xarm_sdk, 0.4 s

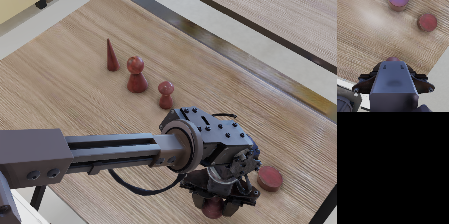R 241 -99 66, -1 1 -100, 40 -92 -1, 27. Camera 31 -188 586, 45 37 -81, 63 -78 0
arm.set_servo_cartesian([241.2, -98.9, 65.6, -179.4, 0.1, 23.6])
arm.set_gripper_position(455)

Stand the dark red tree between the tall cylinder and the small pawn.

arm.set_servo_cartesian([241.5, -98.7, 72.1, -179.8, -0.1, 23.5])
arm.set_gripper_position(0)
